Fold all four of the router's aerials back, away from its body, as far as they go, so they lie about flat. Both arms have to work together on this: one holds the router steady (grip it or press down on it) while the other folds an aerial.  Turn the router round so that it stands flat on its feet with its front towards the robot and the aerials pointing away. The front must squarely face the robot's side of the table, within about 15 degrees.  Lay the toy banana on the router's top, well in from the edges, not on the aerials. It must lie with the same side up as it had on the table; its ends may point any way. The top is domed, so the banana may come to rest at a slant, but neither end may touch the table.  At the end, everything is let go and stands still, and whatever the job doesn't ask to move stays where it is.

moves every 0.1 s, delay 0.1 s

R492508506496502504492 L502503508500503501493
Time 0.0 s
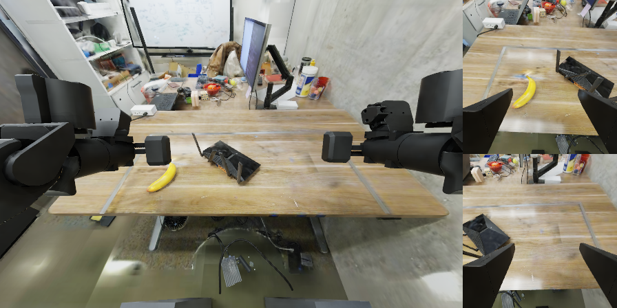C546 R570563320501562578600501498087 L443566322500564577600498502087

R484516513492504508492 L505506516501507503493
R472528522486507514485 L509511529501512505489
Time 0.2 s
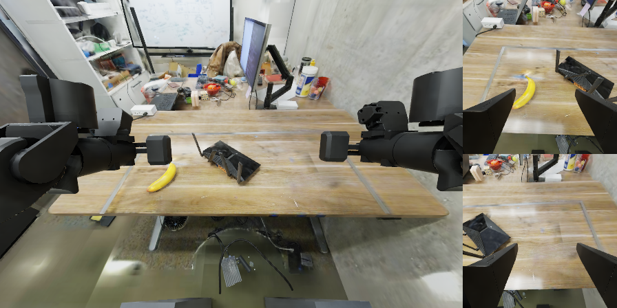C546 R569565322500565576600503497078 L444567324501564577600499500079

R464535528482509517486 L510513537502515507489
R458540530479510519478 L512515543502517508482
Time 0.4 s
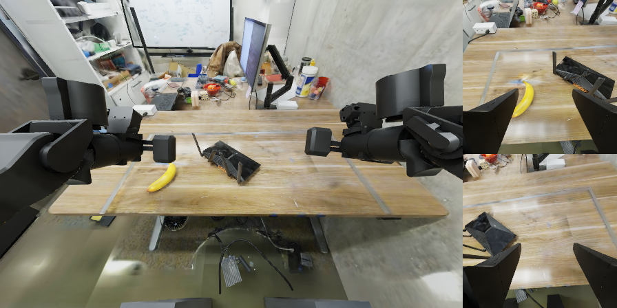C546 R562571327497572569599513491062 L446570330506564577600502491067

R457540531479510520492 L513516546502519508490
R457540532479510521476 L515517547502520508478
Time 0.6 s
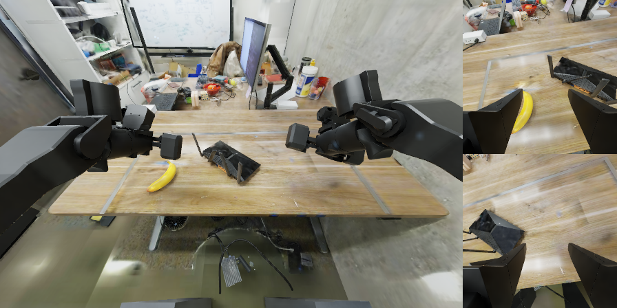C546 R554579333492581558595523480047 L448573339512563576597507478052

R457539532480510520493 L514517547502519508493
R456539532479510520475 L514516547502519508477
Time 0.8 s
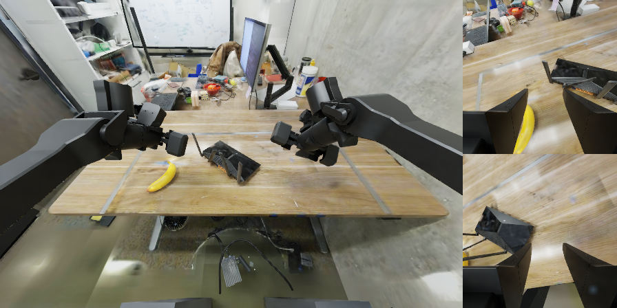C546 R545588339485587547590532470032 L451577348519563575593513465037

R457539532478511520492 L514516547502519508494
R462535527479510520481 L513515543503518508481
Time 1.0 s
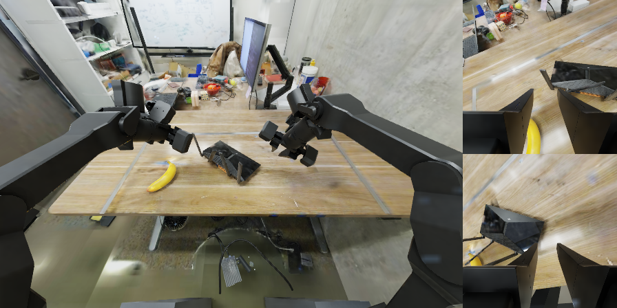C546 R536596345476591535582538458016 L453581358526563573587518454023

R467531522480509519500 L512514539502516507500
R470529518488506512491 L508510529502512505490
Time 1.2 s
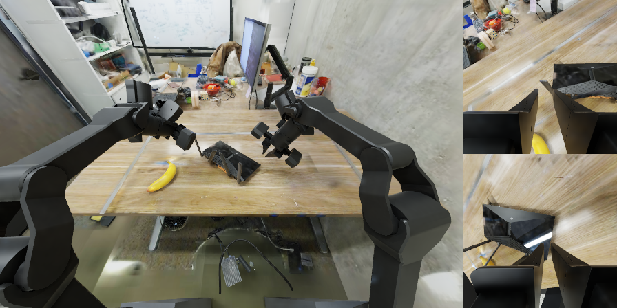C546 R529604350466591524573542446005 L456584366532564570579523444011

R472529516496503505500 L505506520501508504500
R478528509 L502504510500504502500
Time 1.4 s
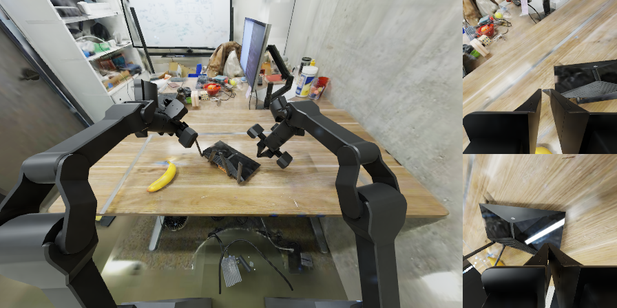C546 R524610353460590518568542440000 L458586371535564568574526438006

R483524505 L501501503500501501506
R492514501
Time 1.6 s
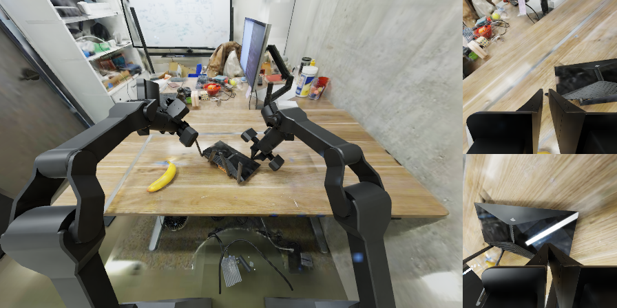C546 R519615355460590519568543440000 L458587373536565567572526436007

R498504500
hold
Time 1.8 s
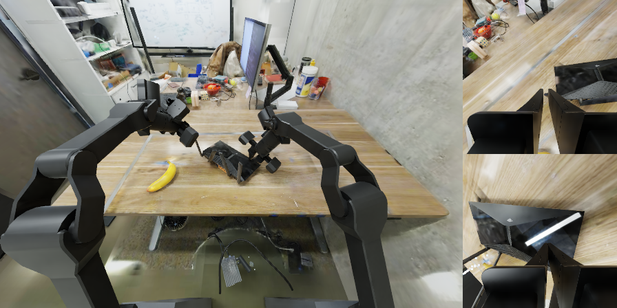C546 R518618355460590518568542440000 L458587373536565567572526436007

hold
hold
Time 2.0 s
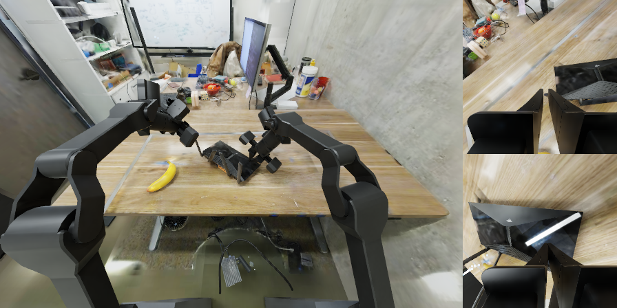C546 R518618355460590518567542439000 L458587373536565567572526436007

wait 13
R500509500 L508502509
R500518500 L517505519
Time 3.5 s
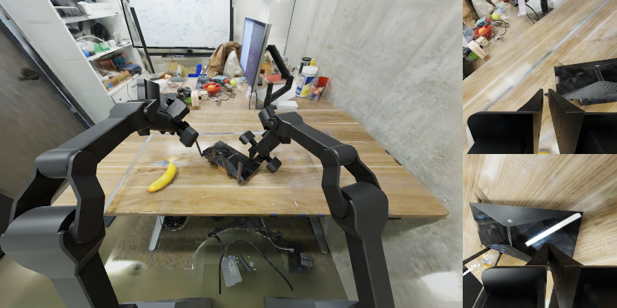C546 R518618355460590519567543440000 L458587373536565567572527436007

R500520500 L522512525
R500516500 L523520527
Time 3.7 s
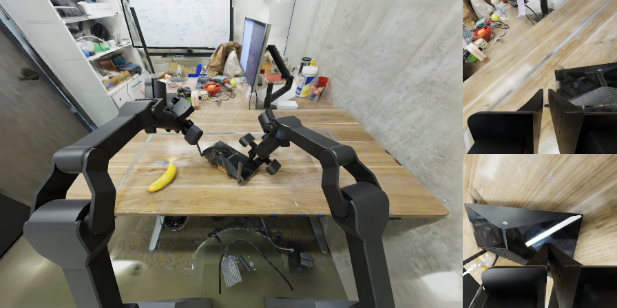C546 R518622355460590519567543440000 L462589378536565567572527436007

R500513500 L513529518
R500513500 L503532508
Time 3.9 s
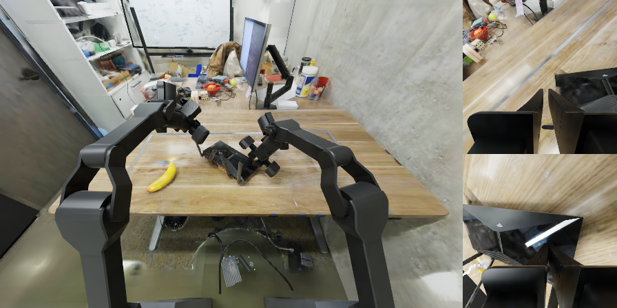C546 R518624355460590519567543440000 L467593382536565567572527436007

R500508499 L490521491
R500506499 L481509478
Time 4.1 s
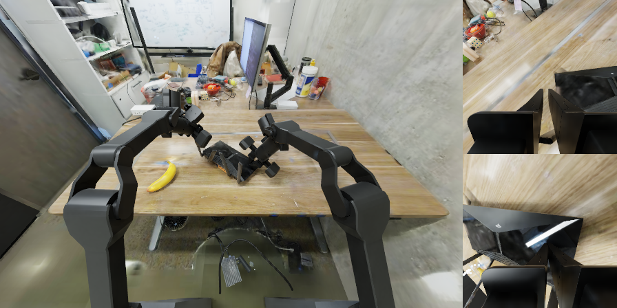C546 R518625355459589520567544440000 L466599383536564568572527436007

R500506499 L475506469498500500500
R500506499 L473507467497500501500
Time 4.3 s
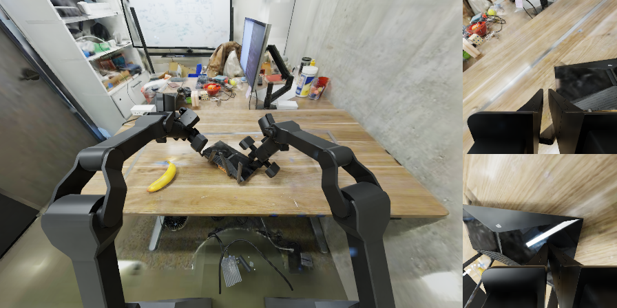C546 R518625355459589520567544440000 L462600378535565567573526437007

R500506499 L472509468494499502500
R500507499 L472513468490498503500
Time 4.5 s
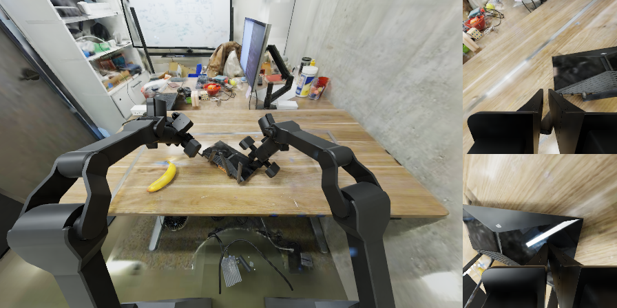C546 R518625355459589520567544440000 L457601371535567566573525436007

R500506499 L475521470489498503500
R499505499 L476527472489498503500
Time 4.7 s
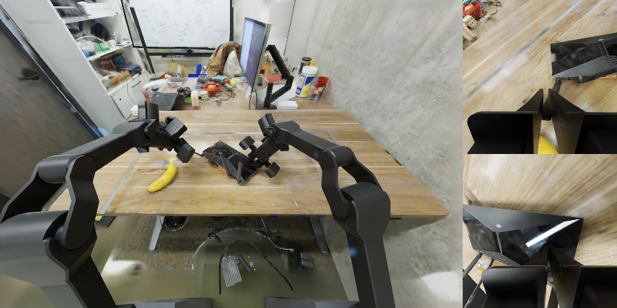C546 R518625355459589520567544440000 L451604365533572561573522435007

R500506499 L480535477489498503500
R500507499 L483537481488498503500
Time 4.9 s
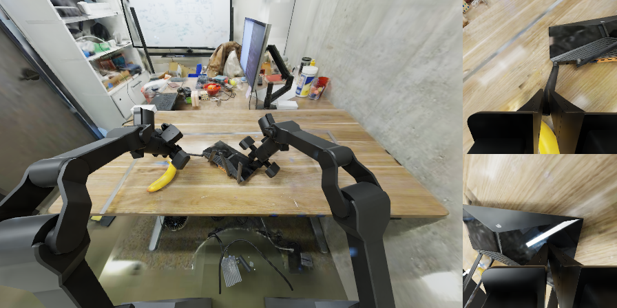C546 R518625355459589520567544440000 L447610359530577556573518435007

R499506499 L489534488491498502500
R499506498 L493530492493499502500
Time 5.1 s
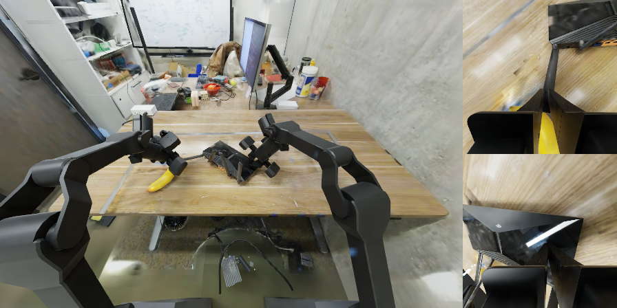C546 R518625355459589520567544440000 L444615357529581552574516435007

R500506499 L496526496497499501500
R500505499 L498522498
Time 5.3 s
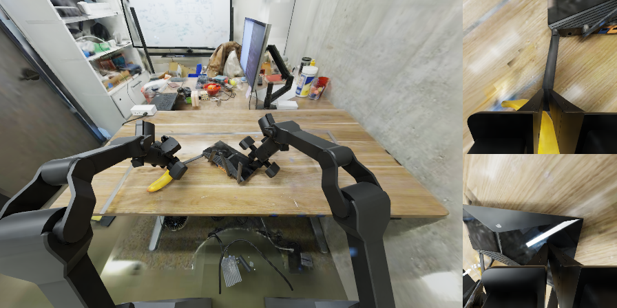C546 R518625355459589520567544440000 L442622354527584548574513434007

R500506499 L499505499
R499506499 L500489499
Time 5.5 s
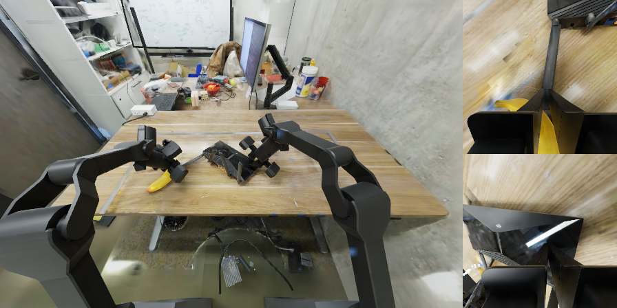C546 R518625355459589520567544440000 L442625354527584548574513435007

R500507499 L509471497500501499500
R500506499 L518457496502501498500
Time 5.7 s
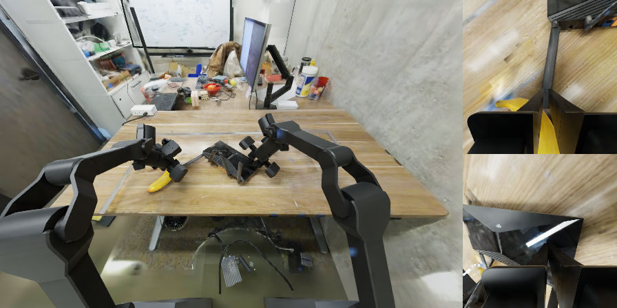C546 R518625355459589520567544440000 L442623354527584547574513435007

R499506498 L537455493504501496509
R500506499 L550461491505501495509
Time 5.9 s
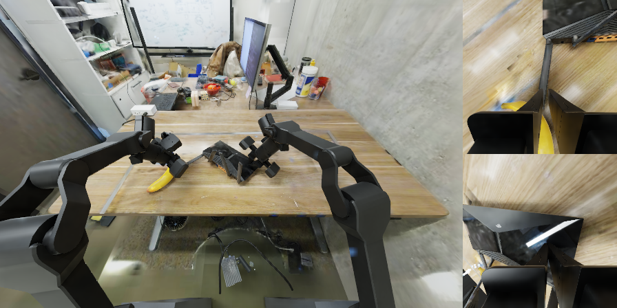C546 R518625355459589520567544440000 L447613353528583549574513434008

R500506499 L557465489505501494511
R500506499 L556465489505501495505
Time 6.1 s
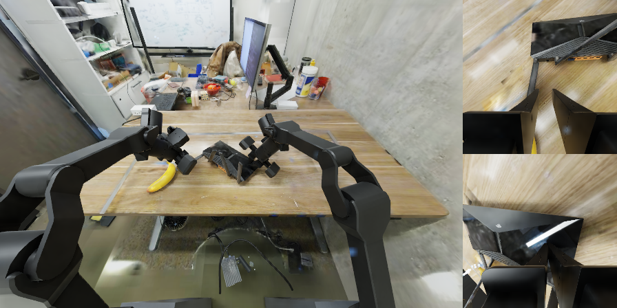C546 R518625355459589520567544440000 L458606351532580551574513434017

R499506499 L556464490506501495510
R499505499 L556463490506501494506
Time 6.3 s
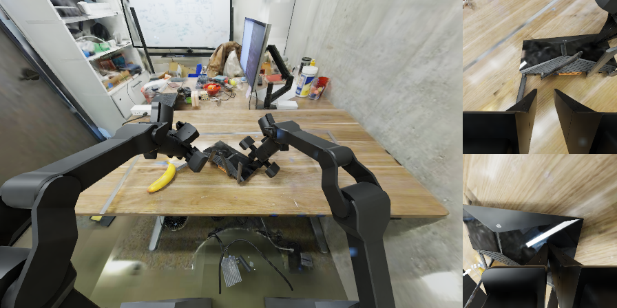C546 R518625355459589520567544440000 L466600350534577553574513434021

R499506498 L552473502504500495507
R499506499 L548481514503500497500
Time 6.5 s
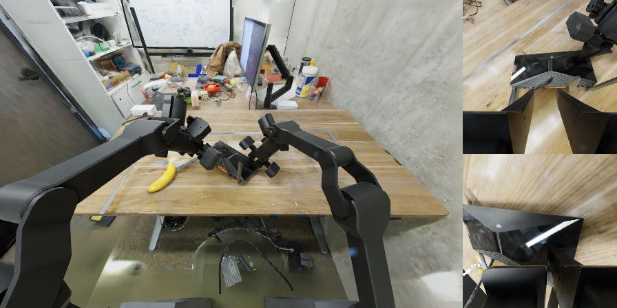C546 R518625355459589520567544440000 L481592348538573557574513434028

R499506499 L539499525
R500505499 L531511529
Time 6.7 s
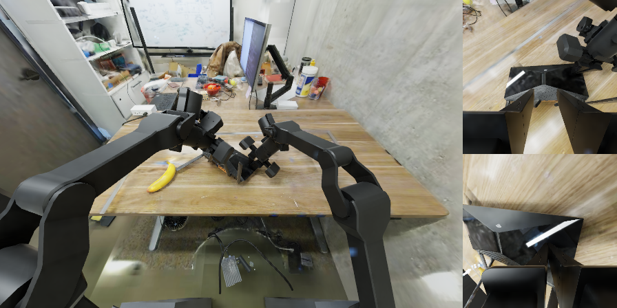C546 R518625355459589520567544440000 L490589352539572558574513434030

R499506498 L516527520
R500506499 L506536508
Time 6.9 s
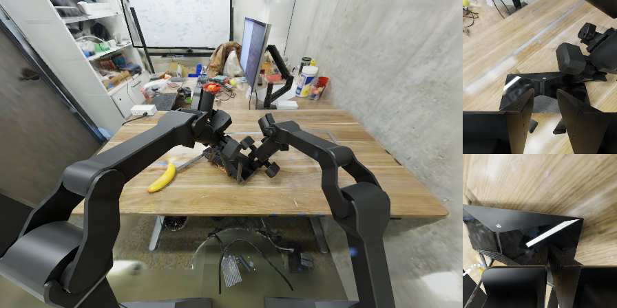C546 R518625355459589520567544440000 L495593357539572558574513434030

R500506499 L490530493
R500506499 L482519483
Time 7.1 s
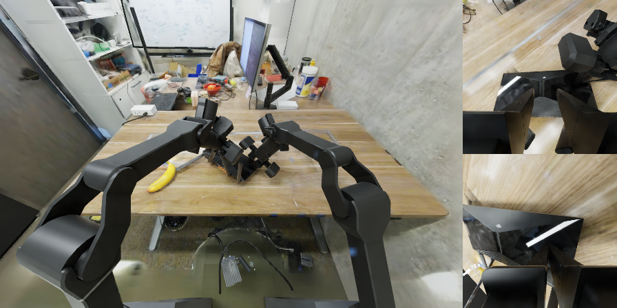C546 R518625355459589520567544440000 L495599358539571559574513434030

R500506499 L474513474
R499507498 L470512470
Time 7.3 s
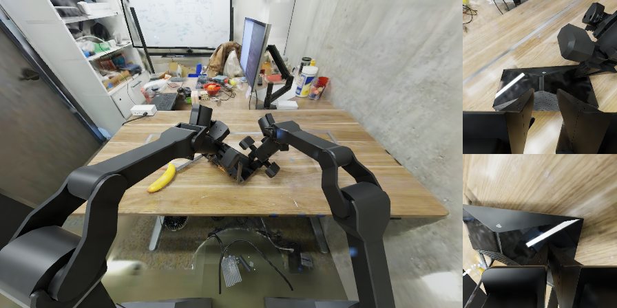C546 R518625355459589520567544440000 L492600354540570559574513434030

R500507499 L469515468494500501509
R500506499 L469519468490499502509
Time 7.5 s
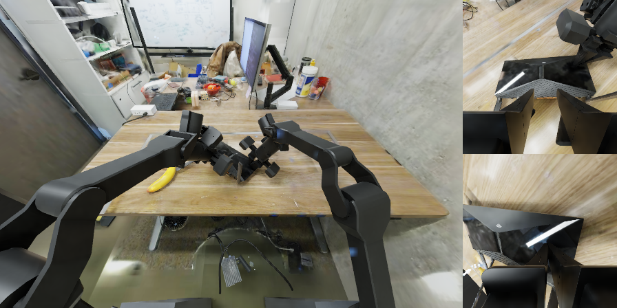C546 R518625355459589520567544440000 L486602348539571558574513434032

R499505499 L474524470488500502509
R500506499 L477527472489500501505
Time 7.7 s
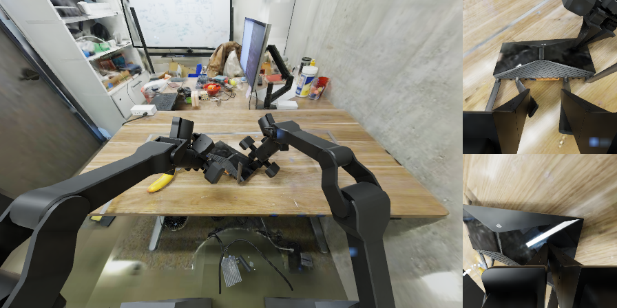C546 R518625355459589520567544440000 L479607341538576553575509434040

R500506499 L482535478489500501500
R499505499 L485538483490499502500
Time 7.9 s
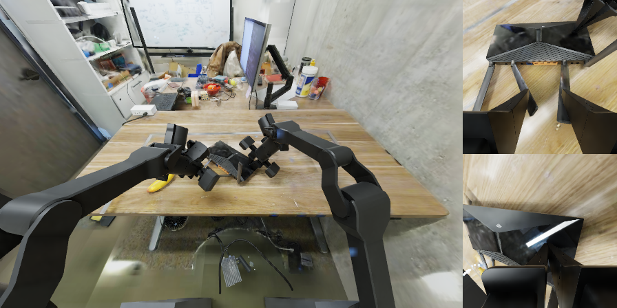C546 R518625355459589520567544440000 L475612336537580547575504434044

R500506499 L491534489493500501500
R500506499 L494528494495500501500
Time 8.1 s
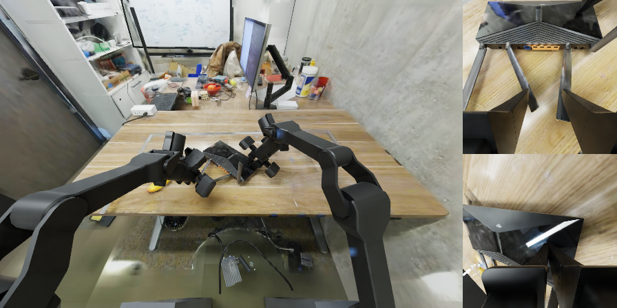C546 R518625355459589520567544440000 L472619333536583542575501434044

R499506498 L498522497
R499506498 L499519499
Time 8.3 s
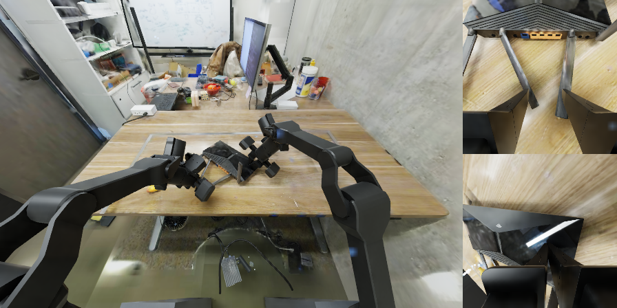C546 R518625355459589520567544440000 L471624332536585540575499434044

R500506499 L500501498
R500506499 L500483499
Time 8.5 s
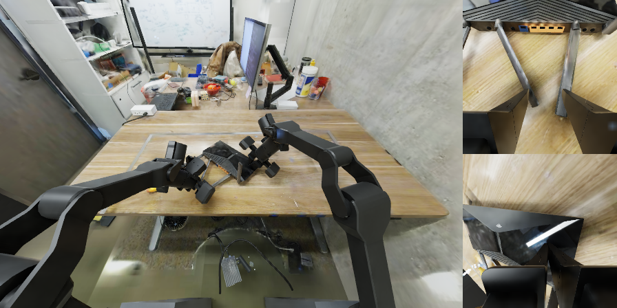C546 R518625355459589520567544440000 L471627332535585540575499434044

R500506499 L510466499501500499495
R500506499 L518455499503500498495
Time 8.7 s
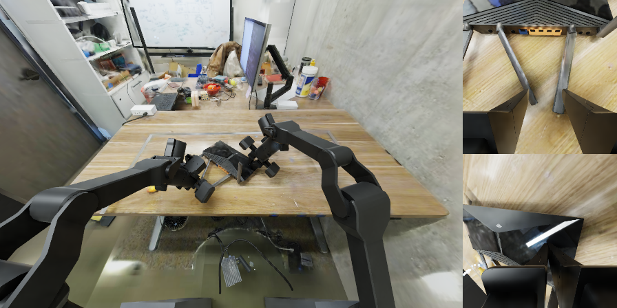C546 R518625355459589520567544440000 L472623331535585539575499434043

R500506499 L533454498506500497488
R500506498 L541458497507500497493
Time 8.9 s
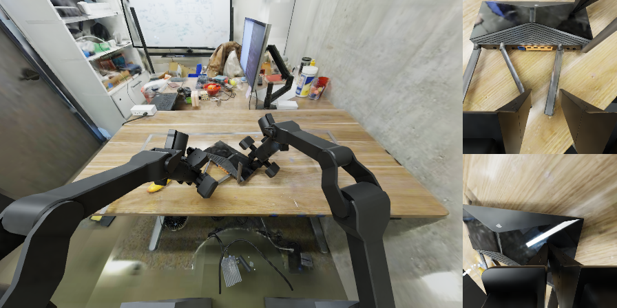C546 R518625355459589520567544440000 L476614331537583541575500434034

R500506499 L546460497508500496486
R500506499 L546459497508500496495
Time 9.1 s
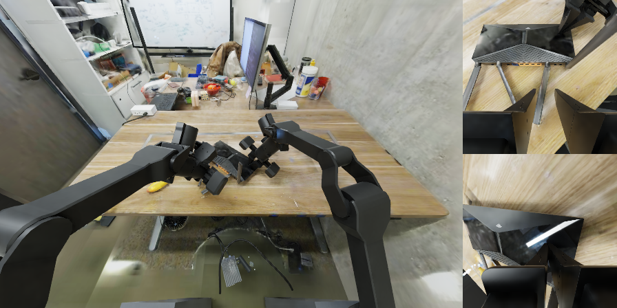C546 R518625355459589520567544440000 L485606331538580546575502433024

R499506498 L543462498507500496487
R499505498 L541463498507500497500
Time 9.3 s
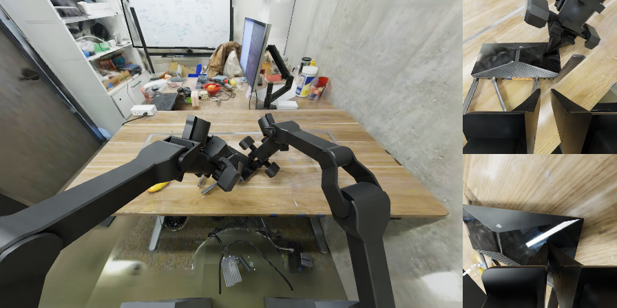C546 R518625355459589520567544440000 L495598330541577550575504433014

R500506499 L530472499505500498494
R500506499 L521481499504500498500
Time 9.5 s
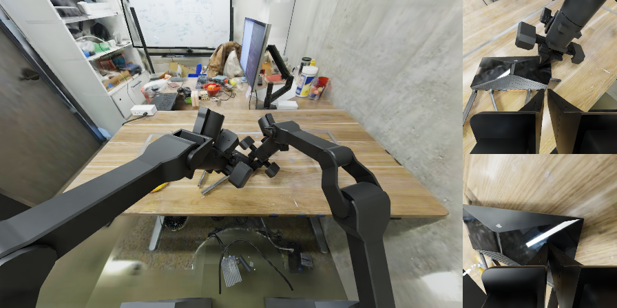C546 R518625355459589520567544440000 L502591330542574553575505434007

R500507499 L508493500
R500506498 L503498500500500500506
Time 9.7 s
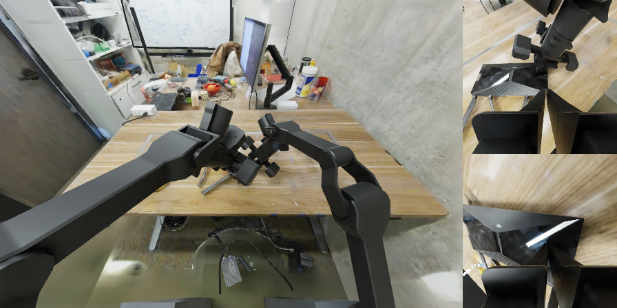C546 R518625355459589520567544440000 L506588330543572555574506434005

R500506499
R500506499
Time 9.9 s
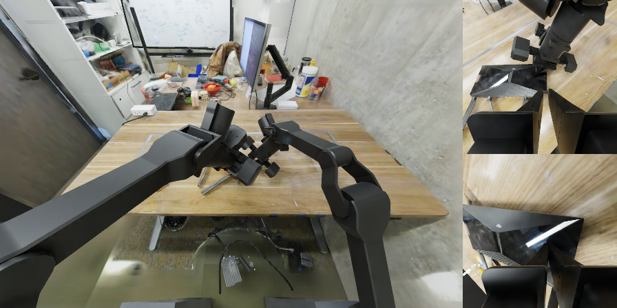C546 R518625355459589520567544440000 L506588330543572555575506434007

R500506499
R500506499
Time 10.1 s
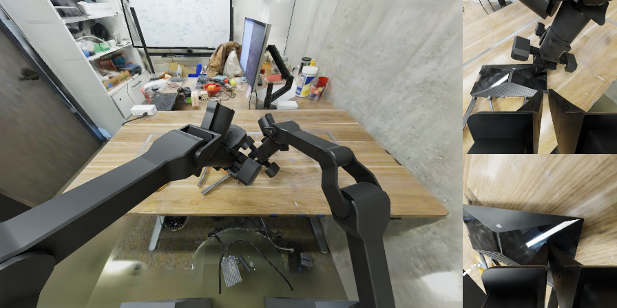C546 R518625355459589520567544440000 L506588330543572555575506434007

R500506498
R500506499
R499506499
R500506499
R500506499
R500506499
R500506499
R500506499 L509501509
R500506500 L516503518
R500507499 L520510524
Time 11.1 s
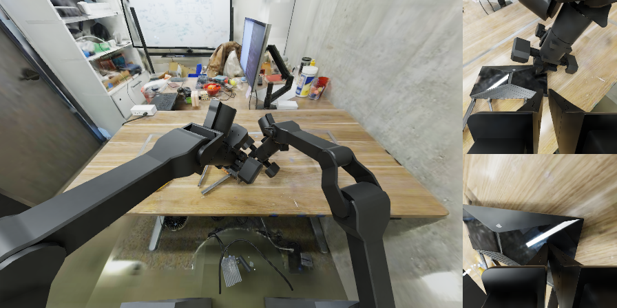C546 R518625355459589520567544440000 L508588332543572554575506434007

R500506500 L520517525
R500507499 L513526515
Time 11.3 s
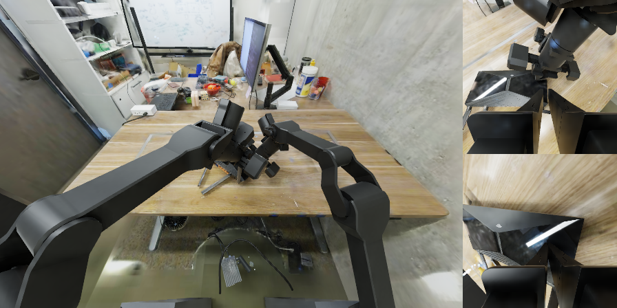C546 R518625355459589520567544440000 L512591337543572554574506434007

R500506499 L505531506
R500507499 L490522490
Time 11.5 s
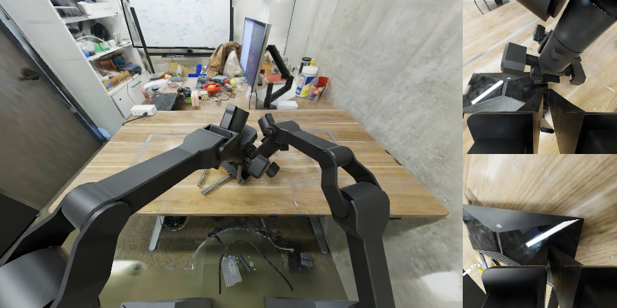C546 R518625355459589520567544440000 L514596340543572554574506434007

R500507499 L480510478
R500500500500500500500 L500500500500500500500
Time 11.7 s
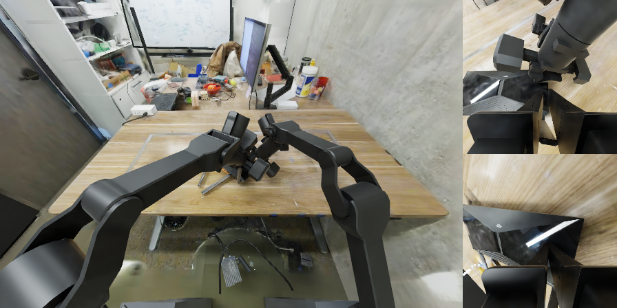C546 R518625355459589520567544440000 L513600339542573554575506434007

L500500500
R499502500 L500498498
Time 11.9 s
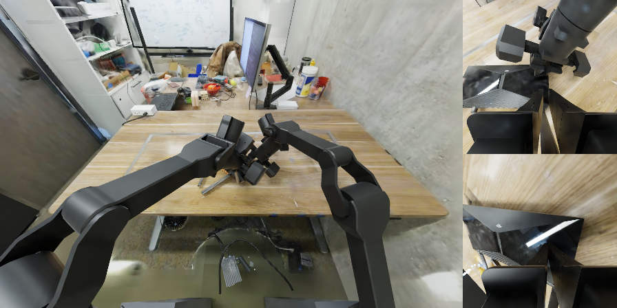C546 R518625355459589520567544440000 L513600338542573554574506433007

R499503500 L493502494
R499502500
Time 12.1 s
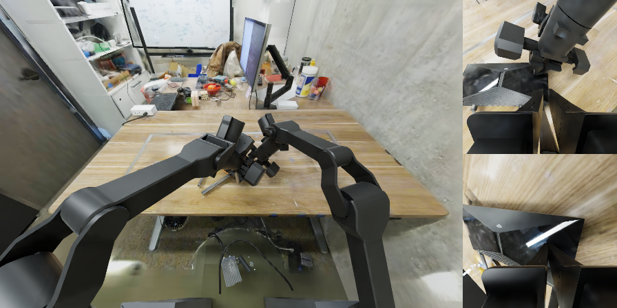C546 R518625355459589520567544440000 L511601337542574553575505434007

R499503499
R500503499
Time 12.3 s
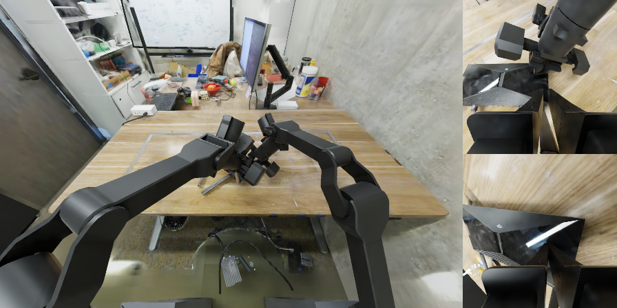C546 R518625355459589520567544440000 L511600337542574553575505434007

R500503499
R500504500 L497497496499500501515
R500506501 L494494492498500501514
